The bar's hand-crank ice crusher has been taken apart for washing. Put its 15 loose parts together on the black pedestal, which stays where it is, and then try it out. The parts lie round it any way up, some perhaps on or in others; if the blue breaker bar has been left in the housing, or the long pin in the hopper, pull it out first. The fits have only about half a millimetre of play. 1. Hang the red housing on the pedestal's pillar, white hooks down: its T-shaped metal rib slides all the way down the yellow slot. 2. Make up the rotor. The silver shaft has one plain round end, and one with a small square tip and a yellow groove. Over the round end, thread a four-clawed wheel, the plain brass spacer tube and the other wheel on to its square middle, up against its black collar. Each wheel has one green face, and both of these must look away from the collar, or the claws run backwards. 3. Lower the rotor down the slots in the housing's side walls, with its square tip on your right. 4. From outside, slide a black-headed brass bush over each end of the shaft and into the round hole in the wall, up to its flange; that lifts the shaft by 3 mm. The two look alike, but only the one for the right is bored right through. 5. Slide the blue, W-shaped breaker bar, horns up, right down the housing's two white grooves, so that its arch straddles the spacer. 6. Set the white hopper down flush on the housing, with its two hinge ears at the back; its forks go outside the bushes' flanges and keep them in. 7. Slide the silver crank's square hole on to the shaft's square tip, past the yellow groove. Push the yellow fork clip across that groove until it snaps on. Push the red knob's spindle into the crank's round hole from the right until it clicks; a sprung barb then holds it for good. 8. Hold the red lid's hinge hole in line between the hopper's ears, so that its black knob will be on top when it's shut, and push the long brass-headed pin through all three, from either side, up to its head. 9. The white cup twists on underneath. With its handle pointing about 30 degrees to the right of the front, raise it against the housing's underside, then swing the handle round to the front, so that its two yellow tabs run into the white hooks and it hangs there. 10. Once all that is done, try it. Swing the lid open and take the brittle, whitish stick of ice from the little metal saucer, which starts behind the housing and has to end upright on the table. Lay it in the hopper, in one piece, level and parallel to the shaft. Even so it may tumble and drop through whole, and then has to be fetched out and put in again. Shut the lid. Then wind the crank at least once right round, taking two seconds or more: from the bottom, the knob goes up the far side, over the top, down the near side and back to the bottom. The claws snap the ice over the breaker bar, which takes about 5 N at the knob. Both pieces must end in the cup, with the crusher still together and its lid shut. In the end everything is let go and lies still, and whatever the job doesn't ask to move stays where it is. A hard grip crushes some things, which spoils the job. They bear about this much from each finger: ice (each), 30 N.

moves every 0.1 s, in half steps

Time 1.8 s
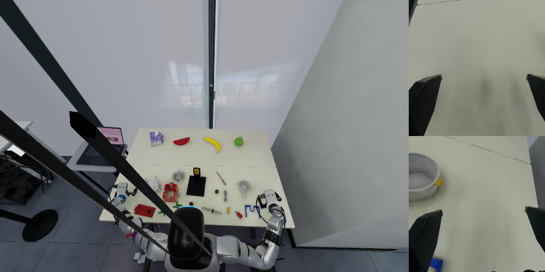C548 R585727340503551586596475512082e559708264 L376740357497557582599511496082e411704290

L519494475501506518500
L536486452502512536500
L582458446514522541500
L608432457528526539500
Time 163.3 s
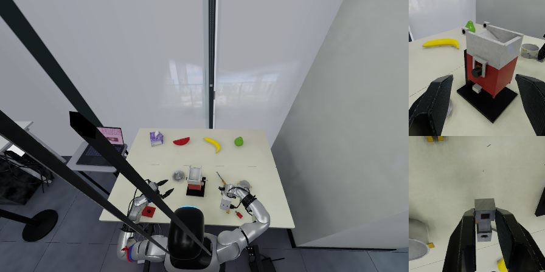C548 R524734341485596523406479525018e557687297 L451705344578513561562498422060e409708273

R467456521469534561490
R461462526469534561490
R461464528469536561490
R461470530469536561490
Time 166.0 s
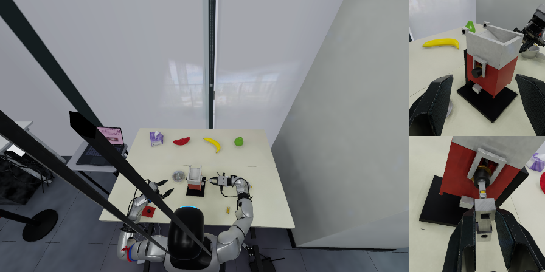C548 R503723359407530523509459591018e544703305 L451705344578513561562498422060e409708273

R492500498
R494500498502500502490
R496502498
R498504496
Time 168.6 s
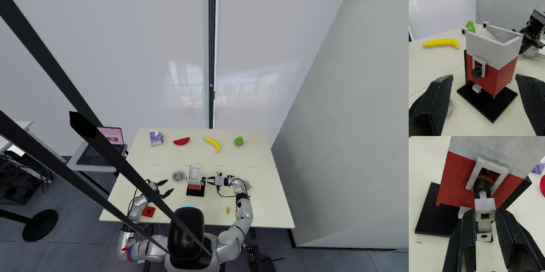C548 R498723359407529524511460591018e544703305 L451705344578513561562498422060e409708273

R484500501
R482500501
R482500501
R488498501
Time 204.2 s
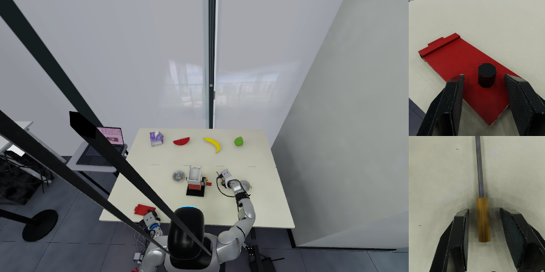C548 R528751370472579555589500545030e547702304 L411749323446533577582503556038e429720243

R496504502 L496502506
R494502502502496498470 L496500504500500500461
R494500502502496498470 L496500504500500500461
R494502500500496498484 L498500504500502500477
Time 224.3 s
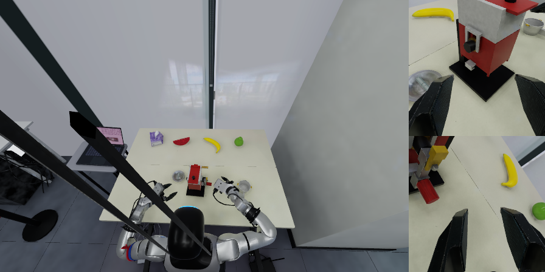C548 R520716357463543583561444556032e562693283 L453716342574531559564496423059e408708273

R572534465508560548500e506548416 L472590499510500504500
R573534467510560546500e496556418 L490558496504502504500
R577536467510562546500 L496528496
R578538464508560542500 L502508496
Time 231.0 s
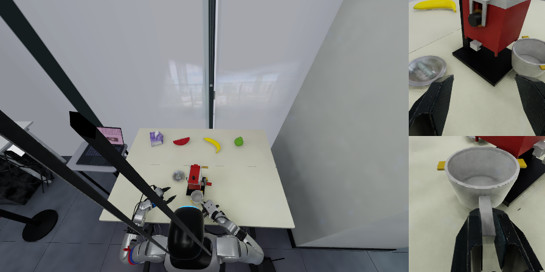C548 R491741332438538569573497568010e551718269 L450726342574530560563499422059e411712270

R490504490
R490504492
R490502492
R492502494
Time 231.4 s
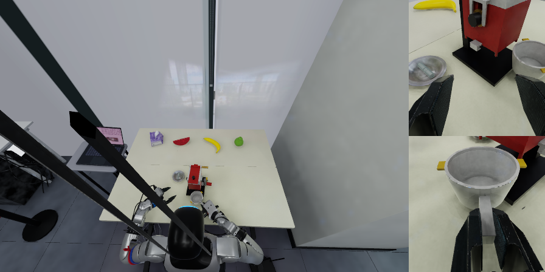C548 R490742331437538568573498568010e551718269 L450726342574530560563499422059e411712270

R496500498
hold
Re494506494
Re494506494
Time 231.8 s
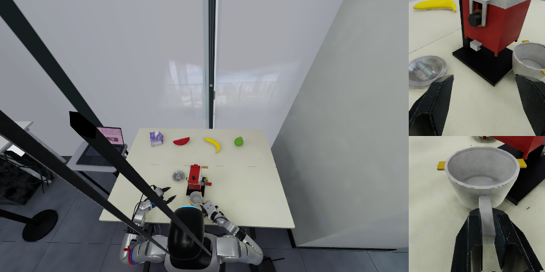C548 R489742331436538567572500569010e551719269 L450726342574530560563499422059e411712270

hold
hold
hold
hold
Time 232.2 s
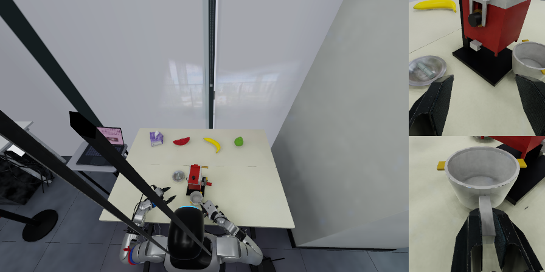C548 R489742331437538567573499569010e550719268 L450726342574530560563499422059e411712270

hold
hold
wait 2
R494504498498500504508
R488508501496500508500
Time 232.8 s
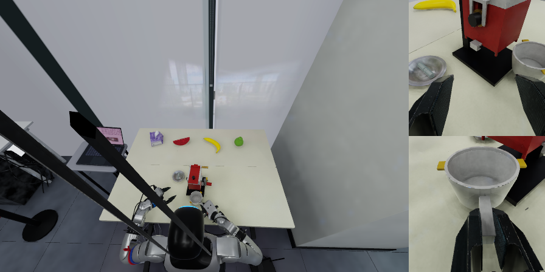C548 R489741331436538567573500569010e550719268 L450726342574530560563499422059e411712270

R490508500494500508500
R494510500496498504500
R496508502
R496506504
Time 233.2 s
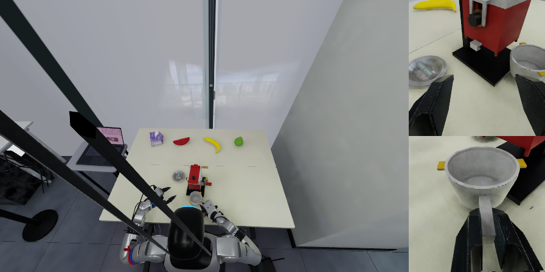C548 R488743331435537567572502569010e549720268 L450726342574530560563499422059e411712270

R496504502
R496502506
R496502510
R497502514
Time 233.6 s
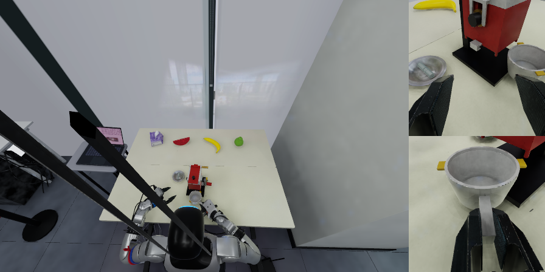C548 R488743333435537566572502569010e549721269 L450726342574530560563499422059e411712270

R499502516
R501502512
R501502514
R501502516
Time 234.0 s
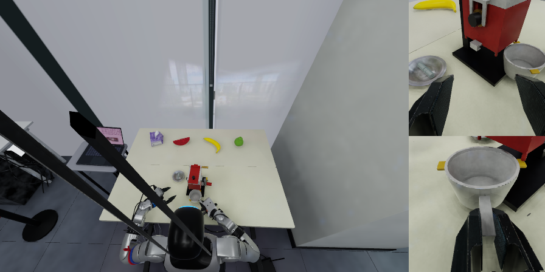C548 R488743335435537566572502569010e548721271 L450726342574530560563499422059e411712270

R501502514
R501502514
R499500516500500502500
R501502516
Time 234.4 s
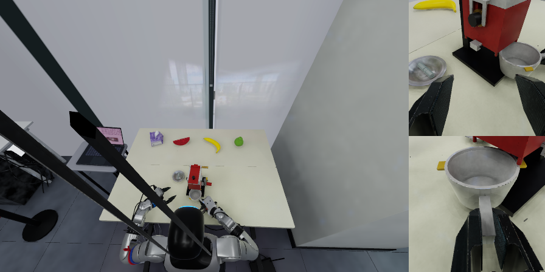C548 R488743337435537566572502570010e547721273 L450726342574530560563499422059e411712270

R501502516502502502500
R501502516
R501502516
R501500516502500500500
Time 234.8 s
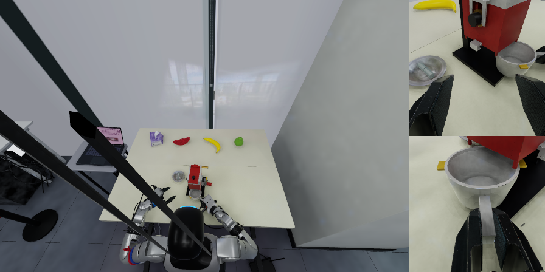C548 R488744339435536567572502569010e547722274 L450726342574530560563499422059e411712270

R503502518
R503500516
R503500518502500498500
R501500518504500498500
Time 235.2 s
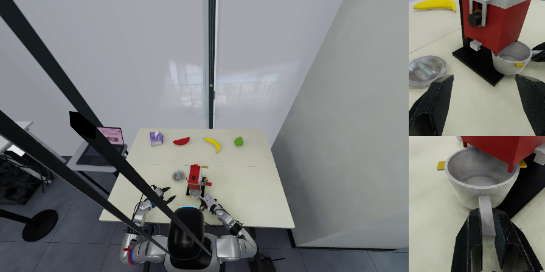C548 R488744342435535567572501570010e546722276 L450726342574530560563499422059e411712270

R501500516
R500500508
R500500504
hold
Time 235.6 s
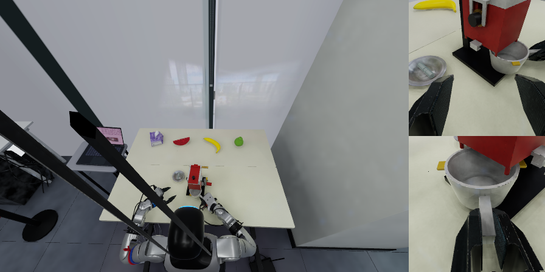C548 R488744343435535567572500569010e546722277 L450726342574530560563499422059e411712270

hold
hold
R498500508500506502500
R498500510500510502500
R497500514502514500500
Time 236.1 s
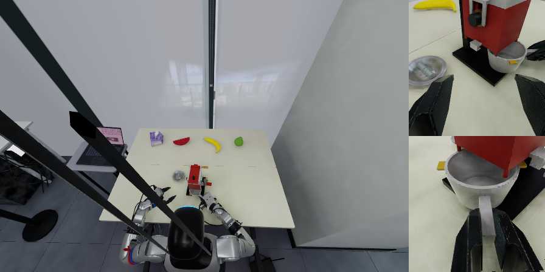C548 R487744344437534570574501567010e544723277 L450726342574530560563499422059e411712270

R497502516502516498500
R495502514500518500500
R497502514500518500500
R497502514500518498500
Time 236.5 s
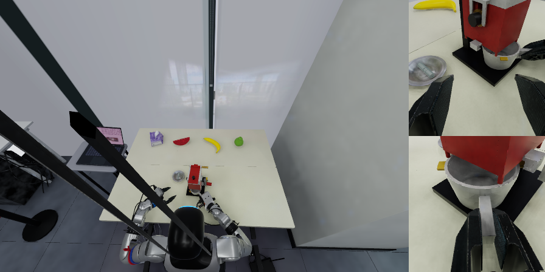C548 R487744347445533576581501558010e541725277 L450726342574530560563499422059e411712270

R495502516500520498500
R495502514500520498500
R495502512500518498500
R495502512500518498500
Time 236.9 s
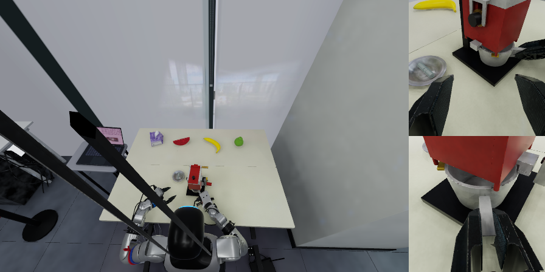C548 R486744350455534583588501548010e537727277 L450726342574530560563499422059e411712270

R493500512500516498500
R494500510500512498500
R494502510500510498500
R496502506
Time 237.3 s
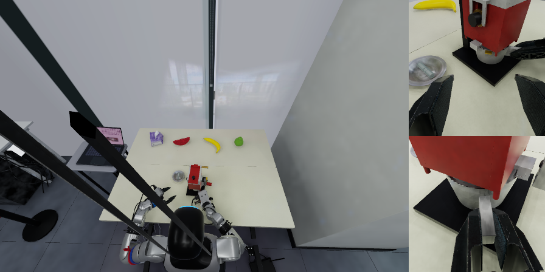C548 R486744352462534586591501540010e533728278 L450726342574530560563499422059e411712270

R496500502
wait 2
R496500498
R496500498
R496500498
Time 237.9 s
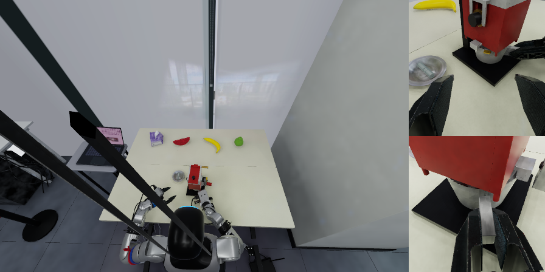C548 R486744352463534586592500540010e533728279 L450726342574530560563499422059e411712270

R496500498
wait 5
Re521488517
Re540474536
Re548464550
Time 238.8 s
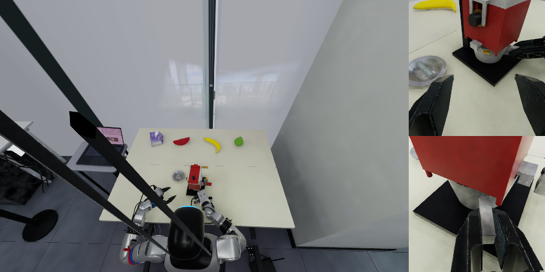C548 R485743352462533587591498540010e537726283 L450726342574530560563499422059e411712270

R500506496e542458552
R504506498e539450558
R504504498e533444565
R506506500e522452553
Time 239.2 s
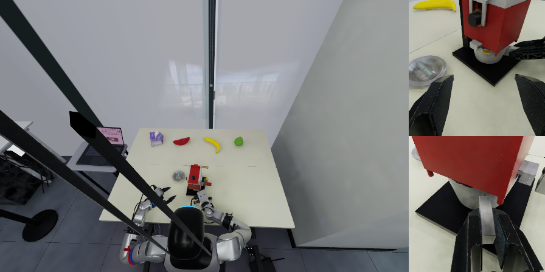C548 R484743352462533586591499540011e542719291 L450726342574530560563499422059e411712270

R510506502
R514504503
R520500509500506494500
R527500515502510494500
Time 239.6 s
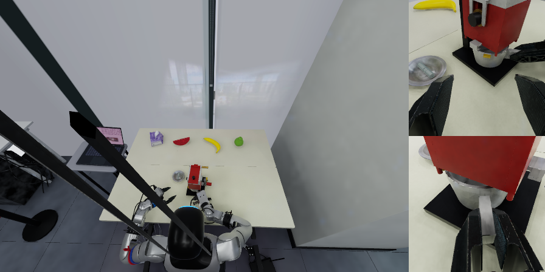C548 R484744351460534585591501542010e543717294 L450726342574530560563499422059e411712270

R521502511502508496500
R512502507
R508500506
R504500504
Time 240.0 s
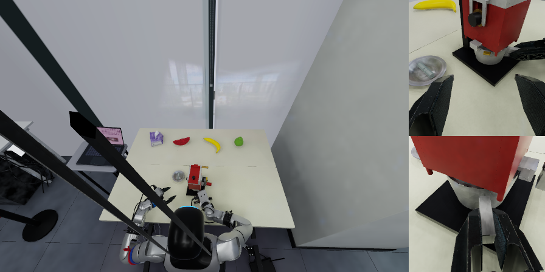C548 R485744352462534586592500540010e543716294 L450726342574530560563499422059e411712270

hold
hold
hold
R502498500500500500490
hold
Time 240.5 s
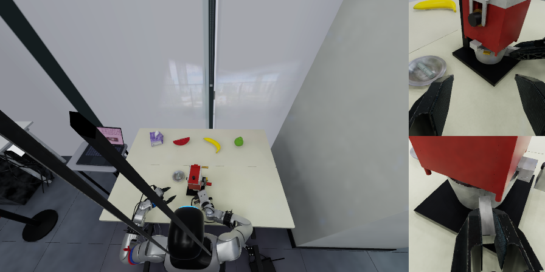C548 R485744352462534586592500540010e543716295 L450726342574530560563499422059e411712270

R502494500
R498492498
R498490500
R498488500
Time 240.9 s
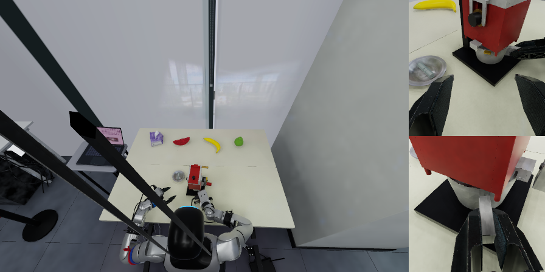C548 R485743351463534586592500540010e544715295 L450726342574530560563499422059e411712270

R498488502
R498488502
R500486504
R500488502
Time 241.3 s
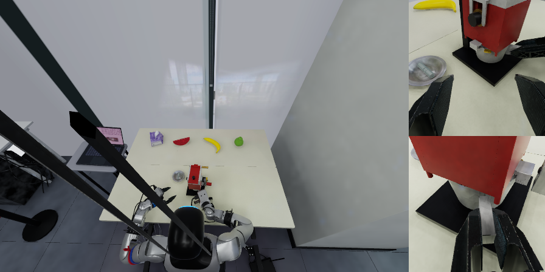C548 R485743351462535586592500540010e544715295 L450726342574530560563499422059e411712270

R500490502
R500492502
R500492504
R500492504
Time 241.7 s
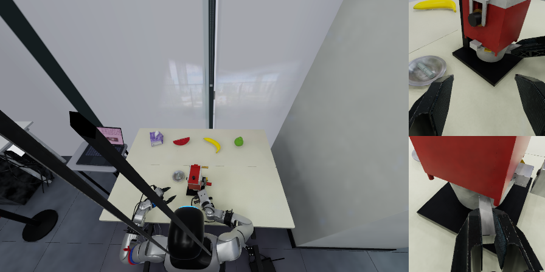C548 R485742352462534586592500540010e544715295 L450726342574530560563499422059e411712270

R500494502
hold
hold
R498498500506508502491
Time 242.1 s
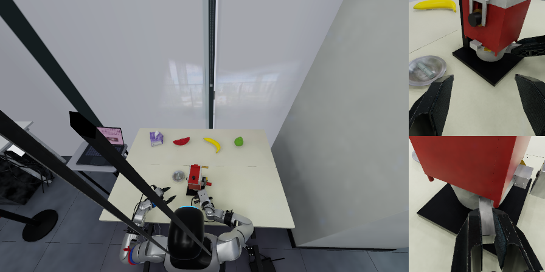C548 R485742352463534586592500540010e544715295 L450726342574530560563499422059e411712270

R496498500510514504491
R494496500508520502491
R494496498506520502491
R494498496504520500491
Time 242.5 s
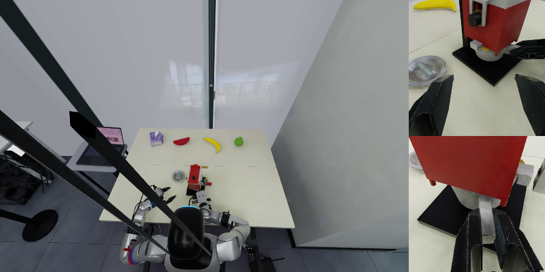C548 R484742351472531591596500530010e540718294 L450726342574530560563499422059e411712270

R494498498504520500491
R494496498502522500491
R494498498502522498491
R496498498502520498491
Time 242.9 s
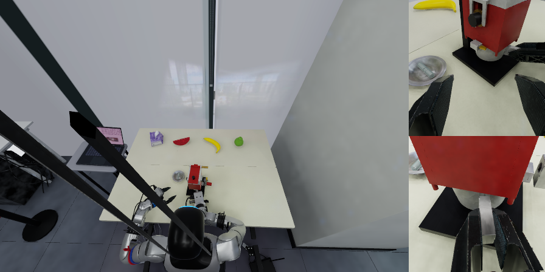C548 R483742351483531593598500518010e535721295 L450726342574530560563499422059e411712270

R496500500500520498491
R494498500498522498491
R494500500496524498491
R494500500498524498508
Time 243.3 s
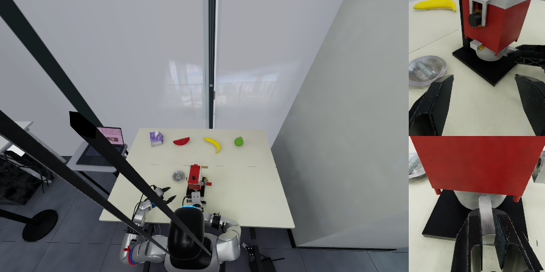C548 R482741351496533594600500504010e529723295 L450726342574530560563499422059e411712270

R494500500500522498500
R496500502502522496500
R496500502502520496500
R496500502502518496500e463512484
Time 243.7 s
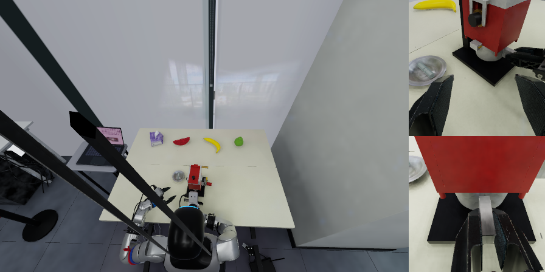C548 R481742351508534594600500492010e522724294 L450726342574530560563499422059e411712270

R498500502502514496500e467512479
R500498502502508496500
hold
R500500500500500500500
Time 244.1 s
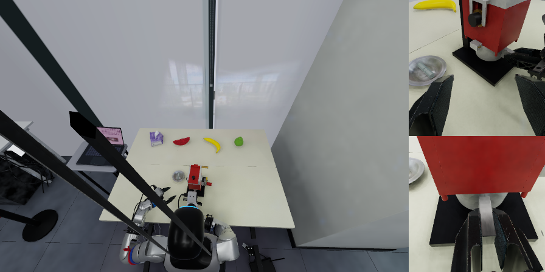C548 R480742351512534593599500488010e519725292 L450726342574530560563499422059e411712270

hold
hold
hold
hold
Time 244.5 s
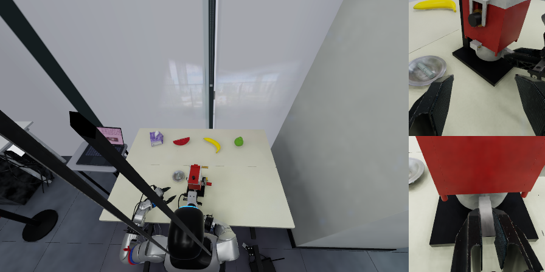C548 R480742351512535593599500488010e519725292 L450726342574530560563499422059e411712270

R500500500500500498538
R500500500500500498538
R492502494500496498525
R492502494500496498506
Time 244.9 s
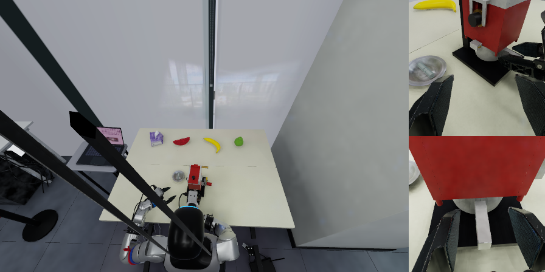C548 R481741352513534593599500486048e519725292 L450726342574530560563499422059e411712270

R492502494
R496502496
hold
R496502492500484500500
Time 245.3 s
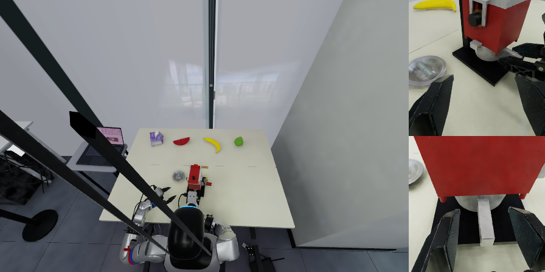C548 R481741351511534593599499488048e520725292 L450726342574530560563499422059e411712270

R495502486500468500500
R491498476498456502500
R487496471496454502500
R486494463496454504500
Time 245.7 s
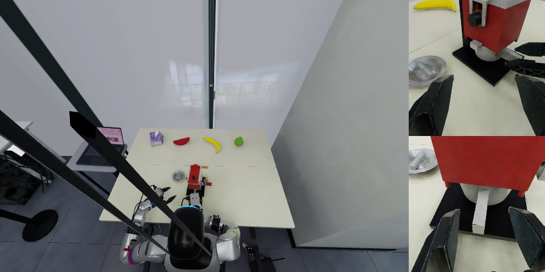C548 R480741348489534594599498512048e530724292 L450726342574530560563499422059e411712270

R490494458496454504500
R494490450496454504500
R496488446498454502500
R516464465498468506512
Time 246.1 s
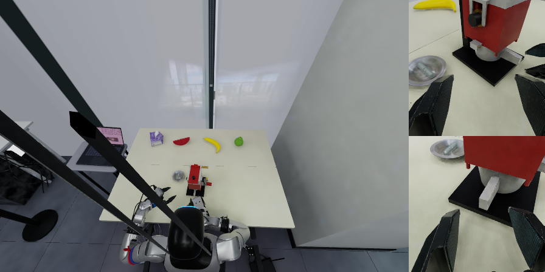C548 R480740340465535587592498538051e542719290 L450726342574530560563499422059e411712270

R535438484499480512512
R562412503501488518507
R579398512505488522500
R591398522509484524500
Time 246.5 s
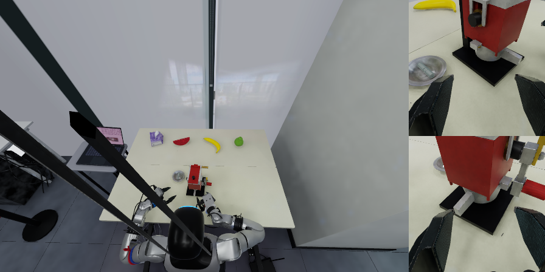C548 R493727340455532583588503547060e556706287 L450726342574530560563499422059e411712270

R593402526511482524500
R602414539519474523500
R606428553527468521500
R567458555533462511500
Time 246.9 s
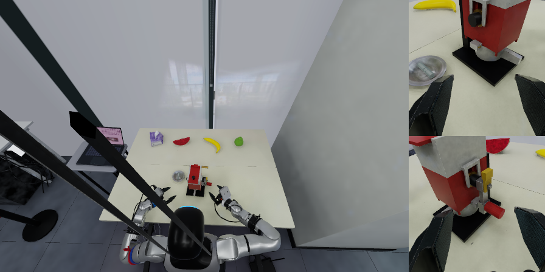C548 R509717345436519575577508563060e564691279 L450726342574530560563499422059e411712270

R524484549534462500500
R505498532524476497500
R515502517512492493500
R516496509504502496500
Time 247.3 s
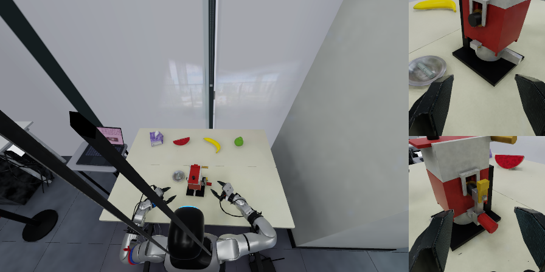C548 R509717349426511566566501575060e563695282 L450726342574530560563499422059e411712270

R512490507
R512488509
R512488509
R508490508
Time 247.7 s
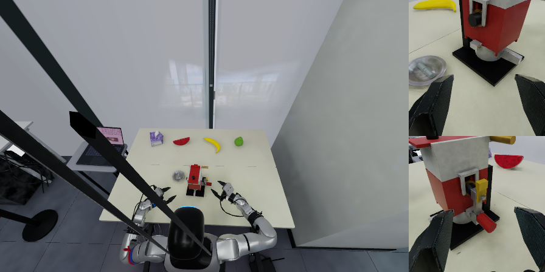C548 R510717349426512566567500575060e563695282 L450726342574530560563499422059e411712270

R506492508
R504494504
R502496502
hold
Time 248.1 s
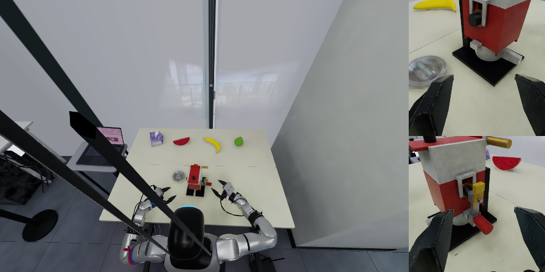C548 R510716350426511567567499574060e563695282 L450726342574530560563499422059e411712270

hold
hold
L510490502516502507467
L520480501531502515467
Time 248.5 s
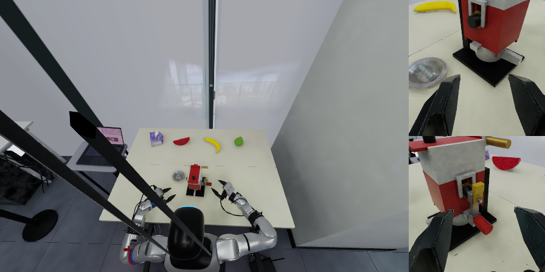C548 R510716350427511567567500574060e563695282 L451725342574529561563504422038e411713269

L532472501551504524480
L536468500563506529500
L536466498572506533500
L536466498572506533500
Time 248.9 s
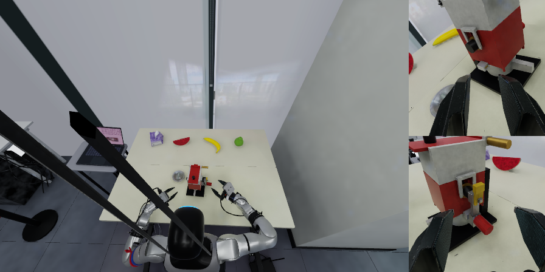C548 R510716350426511567567500574060e563695282 L456720343571518568557542429026e413716268

L538466496572508533500
L540466496572508533500
L538466496572508535500
L538470496572506535500
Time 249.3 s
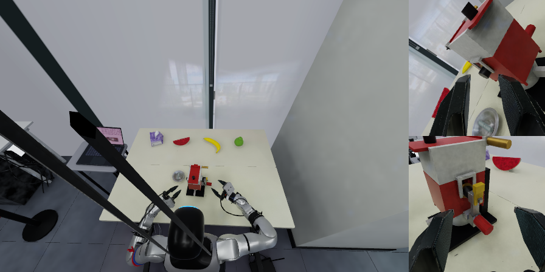C548 R510716350426511567567500574060e563695282 L461714344571503570542579455026e416719269

L538470496572508533500
L540472496570508533500
L538474494559506529500
L536476494549506524500
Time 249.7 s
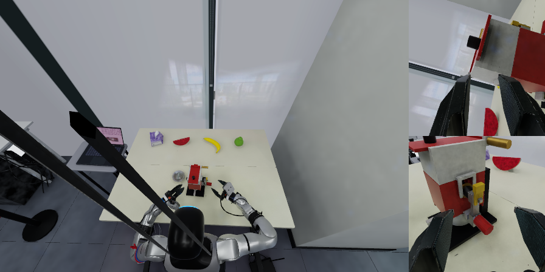C548 R510716350426511567567500574060e563695282 L467709344575490566523597489026e418721273

L524484497529504513500
L516490495514504503500e510508508
L508498498
L504496498
